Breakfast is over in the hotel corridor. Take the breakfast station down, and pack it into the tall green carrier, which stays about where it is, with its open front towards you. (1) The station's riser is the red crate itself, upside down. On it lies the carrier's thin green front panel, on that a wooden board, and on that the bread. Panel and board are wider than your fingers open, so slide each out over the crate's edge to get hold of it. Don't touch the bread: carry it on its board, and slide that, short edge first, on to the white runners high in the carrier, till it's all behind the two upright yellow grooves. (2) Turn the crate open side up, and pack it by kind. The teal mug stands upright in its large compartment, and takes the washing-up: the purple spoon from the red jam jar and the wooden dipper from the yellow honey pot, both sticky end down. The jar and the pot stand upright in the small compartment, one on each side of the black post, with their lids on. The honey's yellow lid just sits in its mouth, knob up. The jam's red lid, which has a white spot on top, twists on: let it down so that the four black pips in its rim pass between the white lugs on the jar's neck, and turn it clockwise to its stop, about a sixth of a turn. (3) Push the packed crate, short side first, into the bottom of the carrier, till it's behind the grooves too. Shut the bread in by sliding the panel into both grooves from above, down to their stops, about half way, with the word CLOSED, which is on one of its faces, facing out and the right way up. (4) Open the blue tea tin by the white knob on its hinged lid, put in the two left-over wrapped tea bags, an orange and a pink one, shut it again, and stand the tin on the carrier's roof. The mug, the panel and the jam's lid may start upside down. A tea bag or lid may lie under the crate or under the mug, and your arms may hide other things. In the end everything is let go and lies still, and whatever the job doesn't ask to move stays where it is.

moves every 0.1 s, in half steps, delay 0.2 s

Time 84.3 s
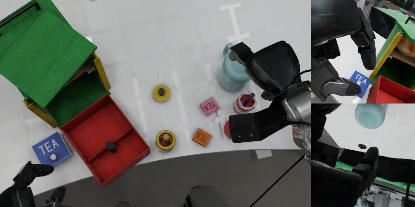C576 R546694311491598518433481572083e580679249 L450690259540574554547534419030e466682185

R503570535503474462507 L496500497
R506542520502486480506 L496502497
R505510515504494491505 L497502495
R504490513504500499505 L499502496
R499482514506502501505
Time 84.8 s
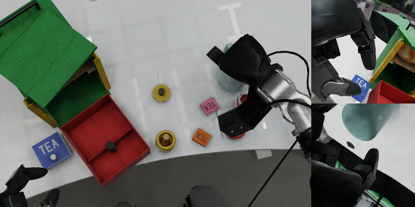C576 R544708318515597519416503554087e575676259 L448689258540572557548536420030e467682184

R499482514506502503505
R499482514506502503505
R502486513504502503505
R502490509504502501505
R503494505502502500505
